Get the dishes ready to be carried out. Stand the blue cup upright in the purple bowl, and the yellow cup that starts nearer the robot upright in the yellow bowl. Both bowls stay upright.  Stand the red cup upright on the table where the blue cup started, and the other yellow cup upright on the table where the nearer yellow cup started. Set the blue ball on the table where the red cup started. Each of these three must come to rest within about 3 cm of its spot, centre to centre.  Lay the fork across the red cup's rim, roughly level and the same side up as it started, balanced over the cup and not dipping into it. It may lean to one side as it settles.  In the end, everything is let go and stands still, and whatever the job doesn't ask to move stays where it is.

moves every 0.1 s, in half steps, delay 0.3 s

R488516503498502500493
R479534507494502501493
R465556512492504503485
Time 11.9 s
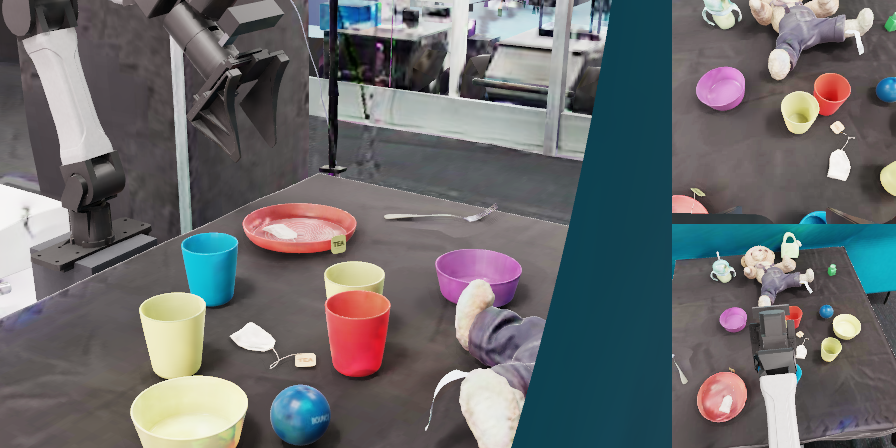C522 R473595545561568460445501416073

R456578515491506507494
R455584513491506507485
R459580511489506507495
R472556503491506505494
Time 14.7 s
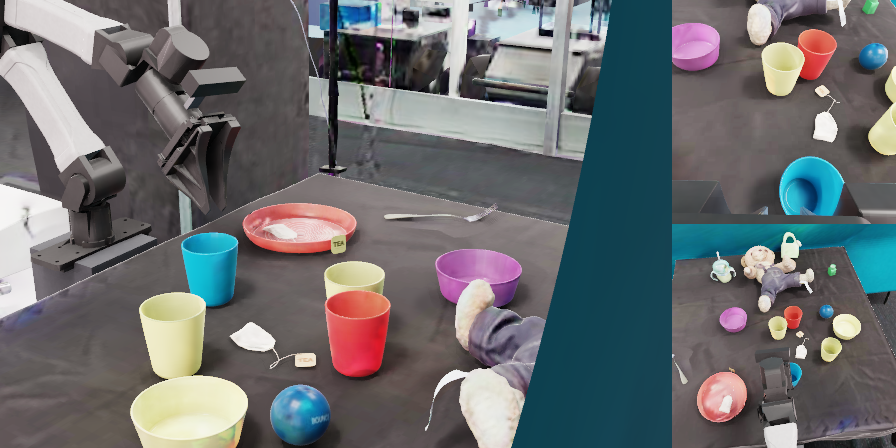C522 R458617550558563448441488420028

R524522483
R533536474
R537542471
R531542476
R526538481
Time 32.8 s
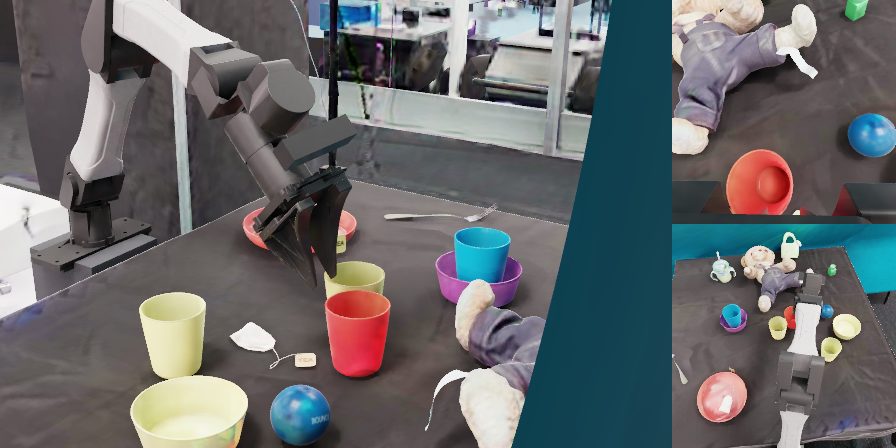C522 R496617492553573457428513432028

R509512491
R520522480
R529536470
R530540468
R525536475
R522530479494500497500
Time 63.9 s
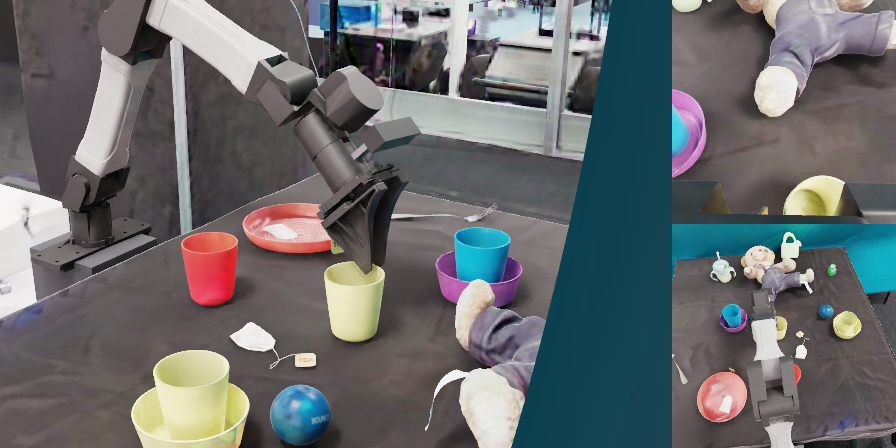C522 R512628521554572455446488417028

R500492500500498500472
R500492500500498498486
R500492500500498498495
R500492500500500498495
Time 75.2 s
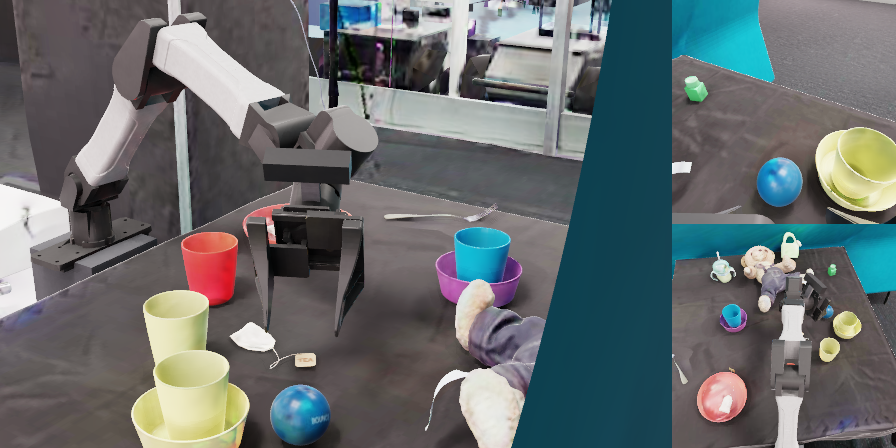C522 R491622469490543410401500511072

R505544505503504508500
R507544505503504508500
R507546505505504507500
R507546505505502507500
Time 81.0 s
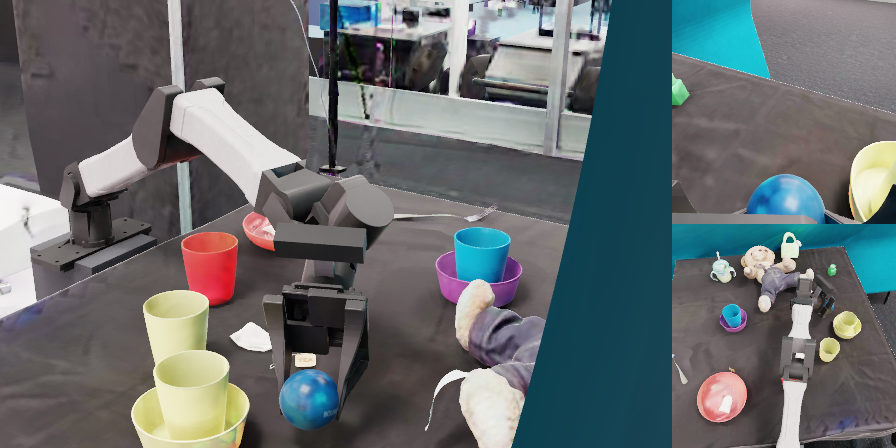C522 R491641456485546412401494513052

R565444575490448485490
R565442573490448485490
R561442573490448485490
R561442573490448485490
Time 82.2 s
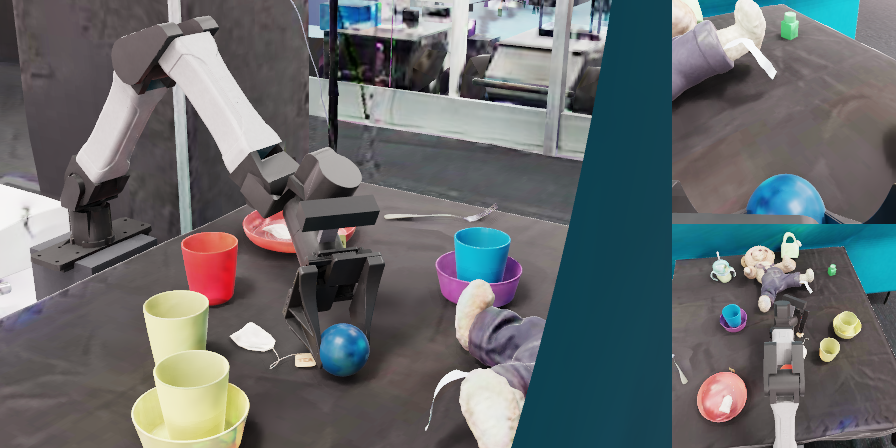C522 R503641490533549419408496461052

R520480512491488489490
R517478508491490491490
R515484506493490493490
R515488504493490493490
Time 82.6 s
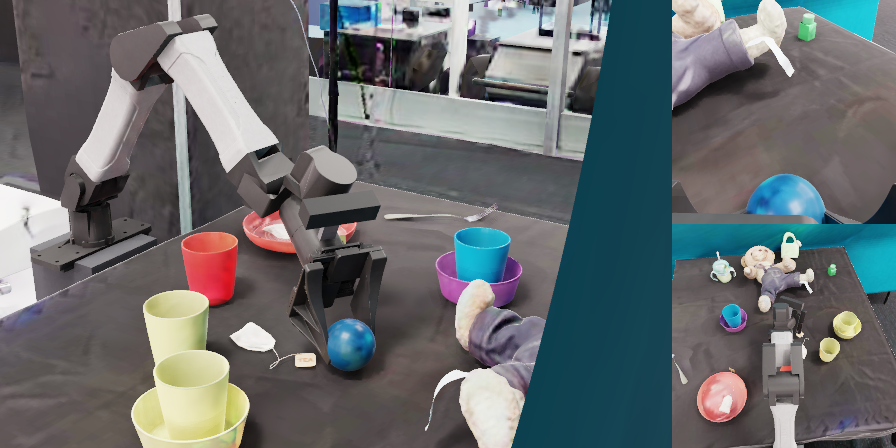C522 R505641491538547420410498456052

R513496505495490493490
R511504505495490495490
R509506505496490497490
R507506505496492498490
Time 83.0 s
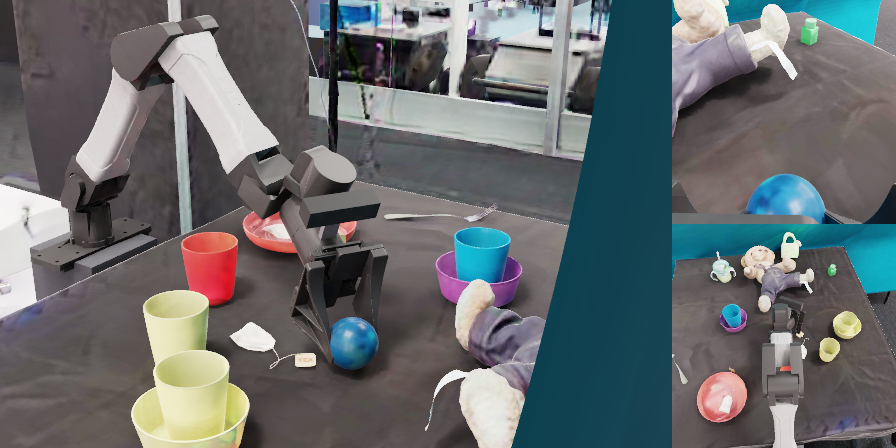C522 R506641491539545420410499456052

R507508507498492498490
R507508507498492498490
R507510507498490498490
R507510507498490498490
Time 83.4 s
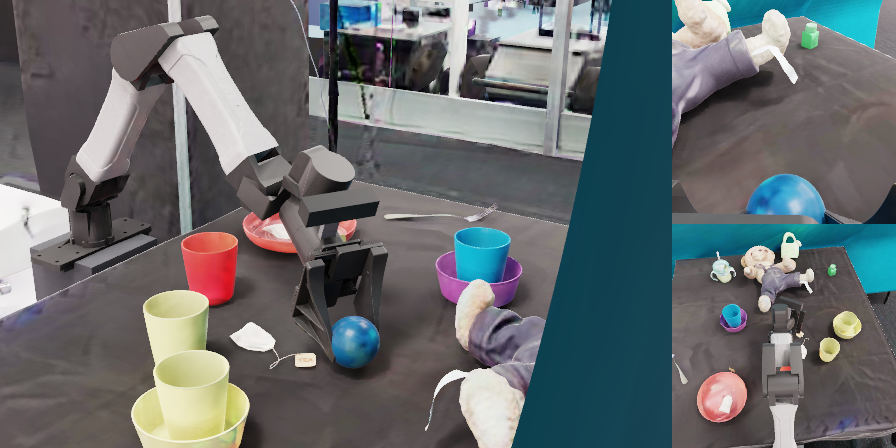C522 R506640491540544419411499455052

R505508507500492500490
R504504503
R504500502
R502502500500498500523
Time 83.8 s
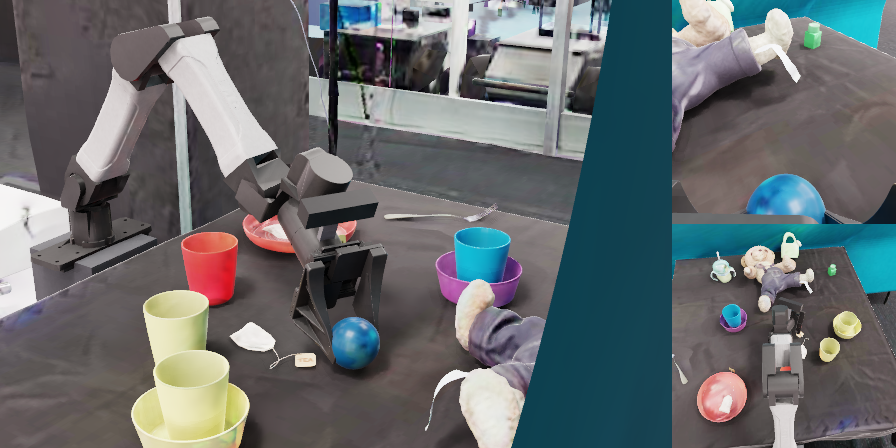C522 R506641492542543420412499453052

R500504500500500500523
R498504500500500500522
R496504500
R496506500
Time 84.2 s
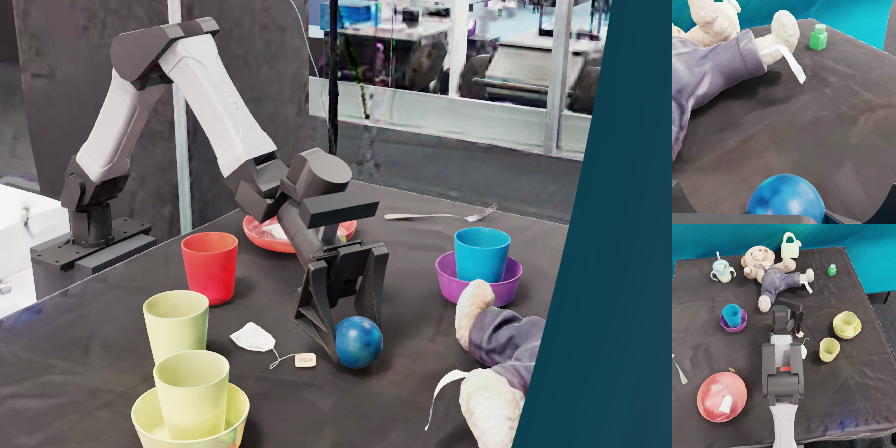C522 R507641492544542421413500452071

R496506500
R496506500
R496504500
R496504500
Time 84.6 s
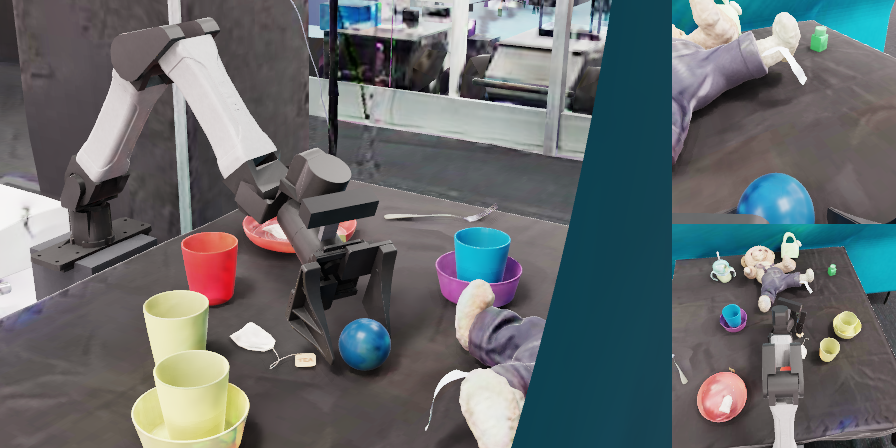C522 R507641492544542421413500451075

R496506500
R496504500
R496504500
R496504500
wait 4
R500472500
R500444500
R500404500
R504356498
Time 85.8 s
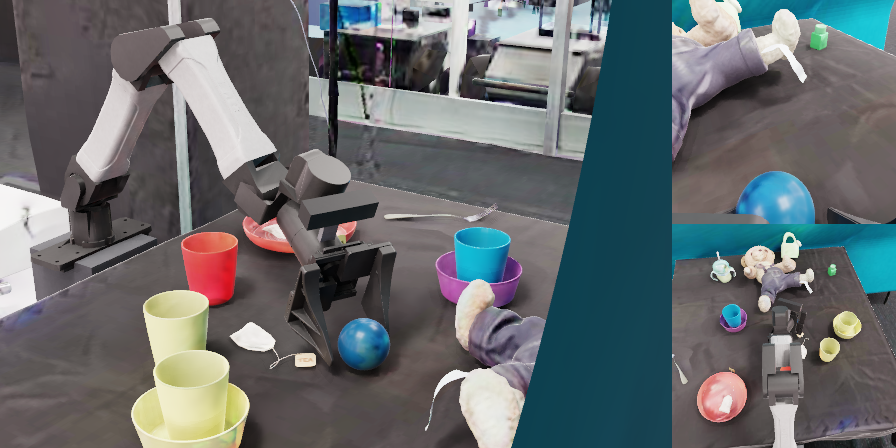C522 R507641492544542421413500451075

R511348493493500493500
R515324490491500489500
R507326495493500491500
R509356527498494498495
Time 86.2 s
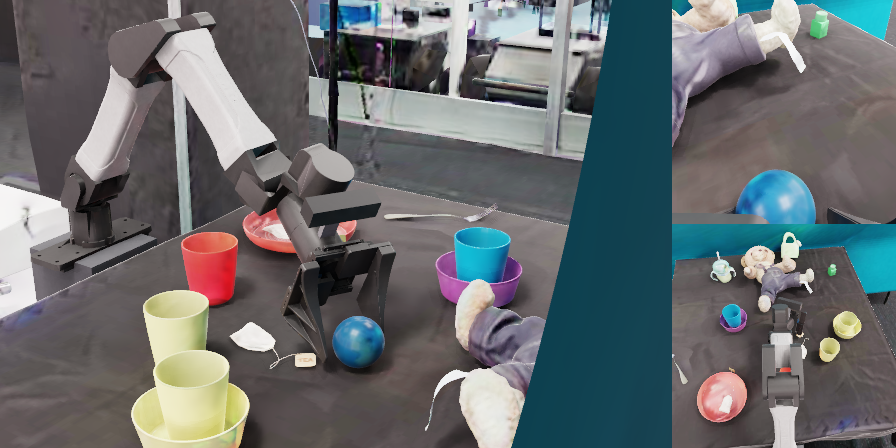C522 R506636493542547423413498451075

R511376555502488504495
R518412582505482507495
R525438596505478507500
R524454600505478507493
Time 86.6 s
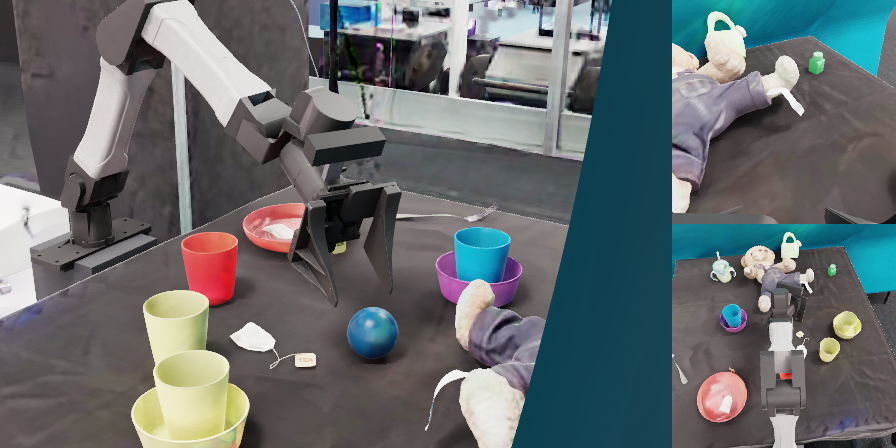C522 R508619494544545422413499450067

R520460596505478507500
R515462595505478507493
R513466595505478507500
R512470597507476507493
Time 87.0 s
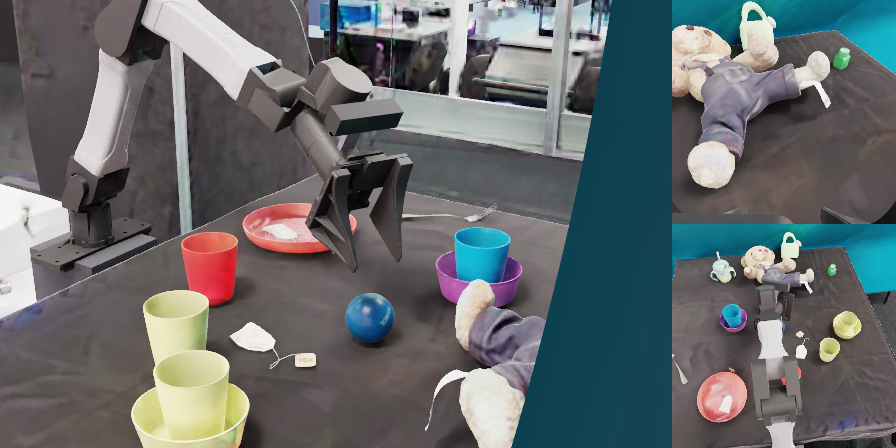C522 R514617508549551429420496441058

R512472599507476509500
R512472599507476509493
R514470597507478507500
R516466597507478505493
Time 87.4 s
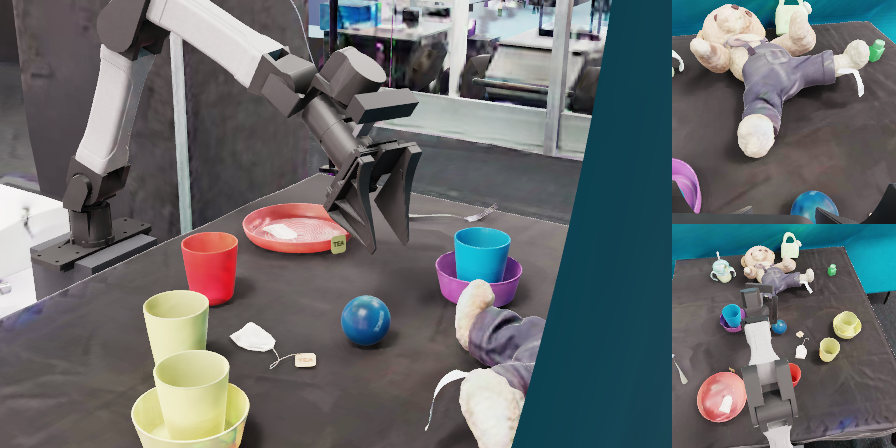C522 R518618522554557438427494432049

R517460595506478503500
R519456592506478503493
R523452592506478501500
R527450589506478499494
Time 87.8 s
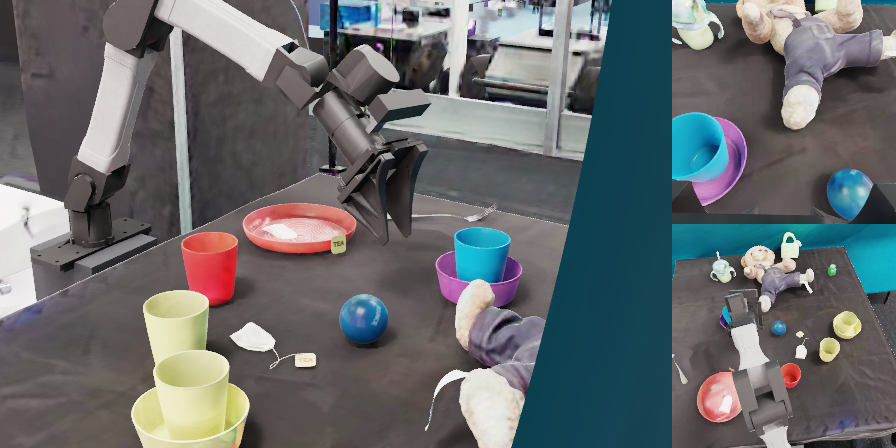C522 R520622537555564447437491423040

R529456589506478499500
R527466591508480503500
R527474591509480505500
R529484591511480507500
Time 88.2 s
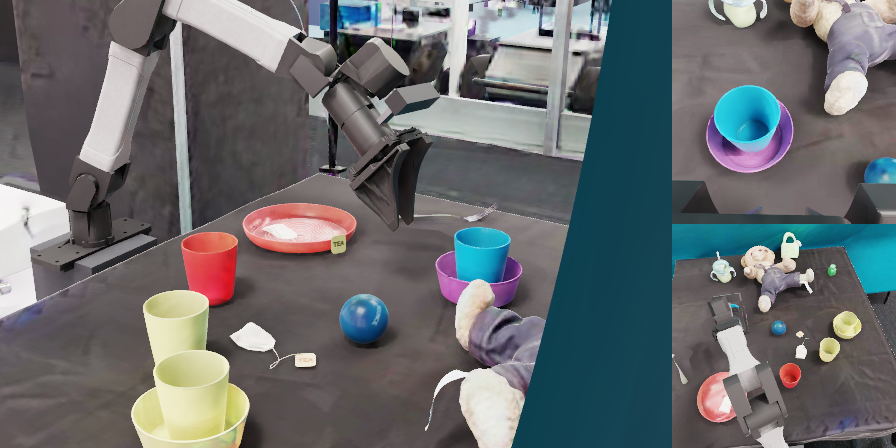C522 R524622551558568456447491416033

R525500592511480509500
R521508592511482511500
R521506592511482511500
R525502594511482509500
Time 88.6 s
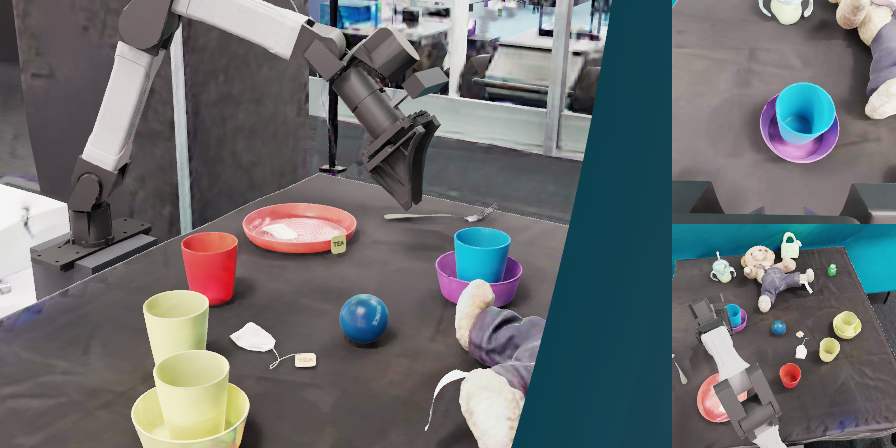C522 R528621565560572465458491410033

R527498593513482507500
R525498592513482507500
R523500592513482509500
R521500592511480509500
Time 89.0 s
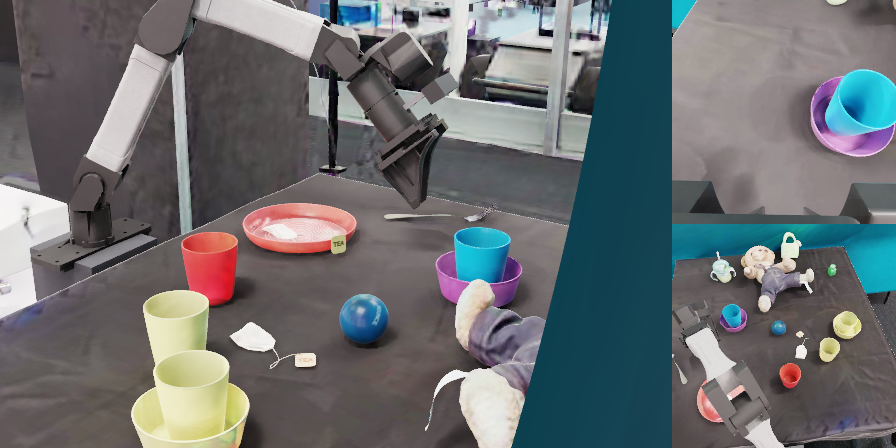C522 R532625579559577474469492405033

R521502594511480511500
R520502596511480511500
R519502592511482511500
R510496565509488509500
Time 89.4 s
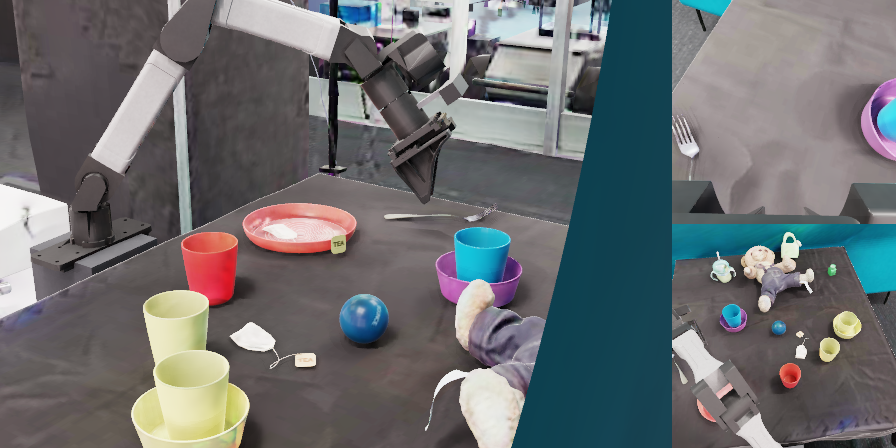C522 R536628593557581484480495402033

R505494556509490507500
R504492548509492507500
R508492549509492505500
R510492549509492505500
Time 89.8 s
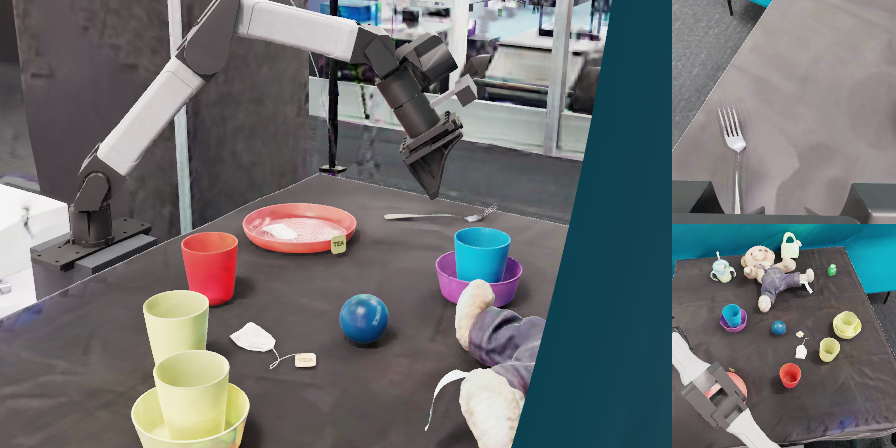C522 R539631605554584492489497401033

R503492546507492505500
R503490538506494503500
R500488532506496503500
R501486528506496501500
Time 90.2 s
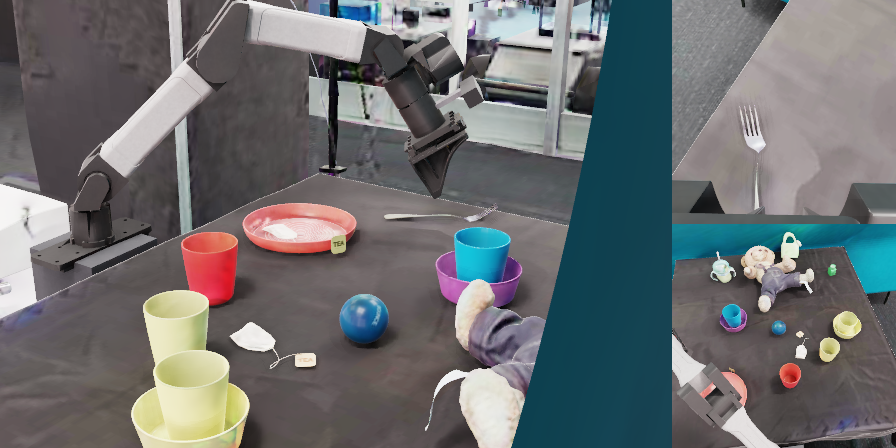C522 R541632610552585496494499400033

R505486528504496502500
R504486530504496502500
R503486528504496502500
R499486522
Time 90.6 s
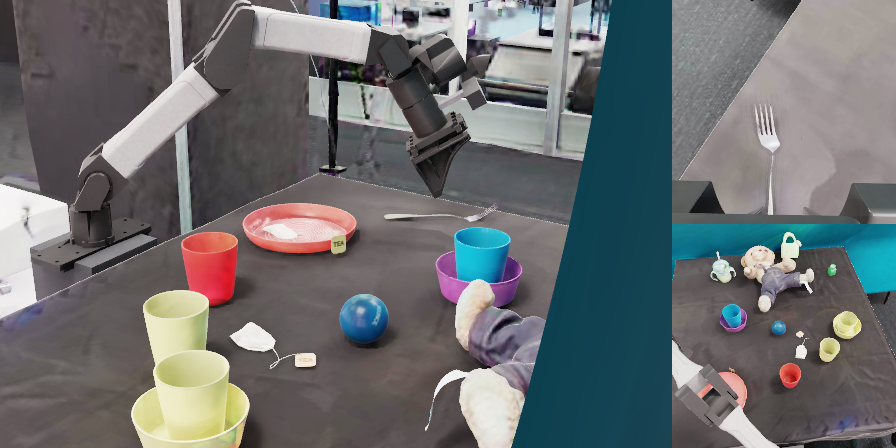C522 R541633613550587498496500400033

R498484516
R499482512
R499482510
R501482512
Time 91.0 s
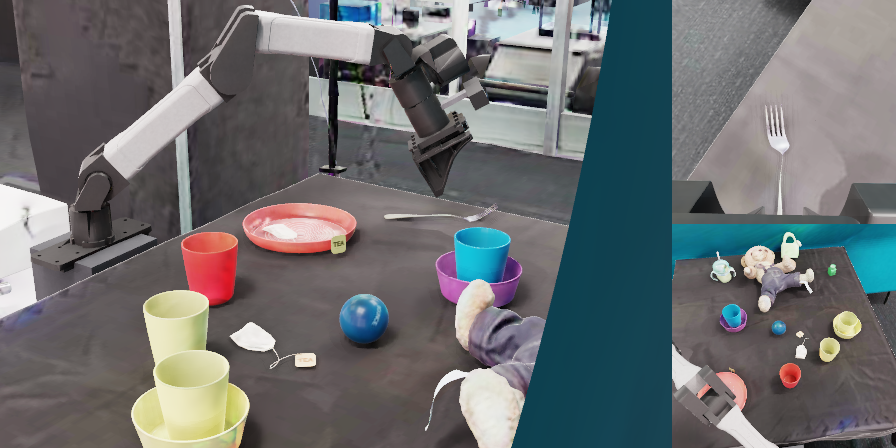C522 R542634615549587500498501400033

R501482510
R501484510
R501490508
R499496506
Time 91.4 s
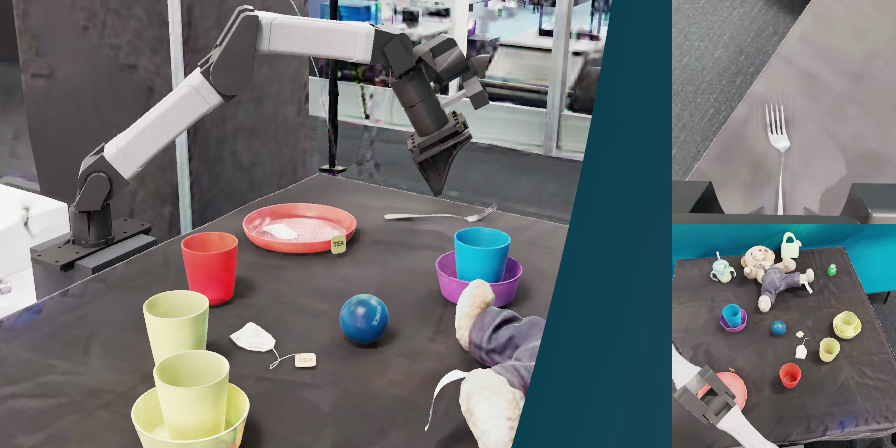C522 R542633616549587500498501400033

R500496502
hold
hold
hold
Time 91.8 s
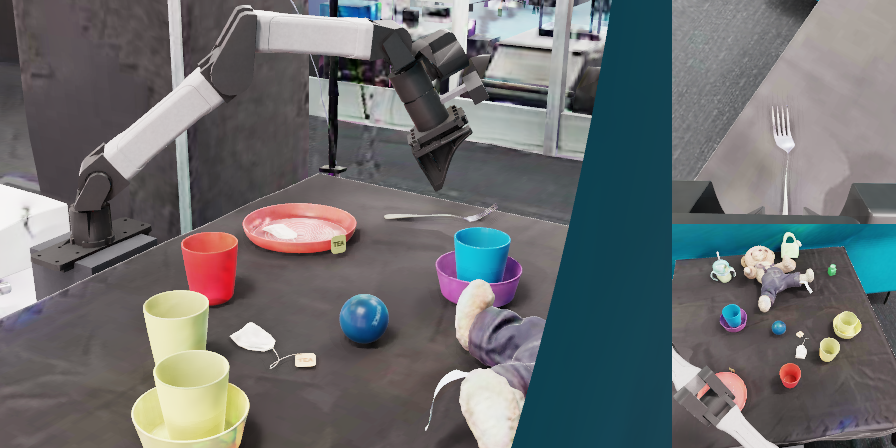C522 R542631617550587501498502400033

R500520500498498504500
R498540500499496506500
R496556500497496510500
R494560501497494512500
R494548501497494508500
